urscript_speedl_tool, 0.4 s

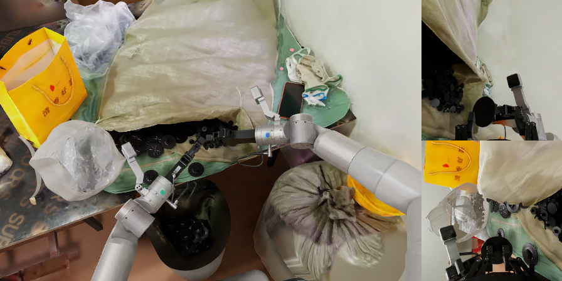R 3 759 440, -93 34 12, 35 92 17, 15. L -37 745 409, 58 1 81, 25 -95 -17, 62. Camera 876, 0 87 50, 100 0 0

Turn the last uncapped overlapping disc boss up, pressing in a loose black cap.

speedl(in_tool([-0.029, -0.009, 0.050, -0.57, -0.25, -0.40]), a=5) # right
rq_move(254) # right
speedl(in_tool([-0.022, 0.021, -0.068, 0.31, -0.14, 0.63]), a=5) # left
rq_move(28) # left
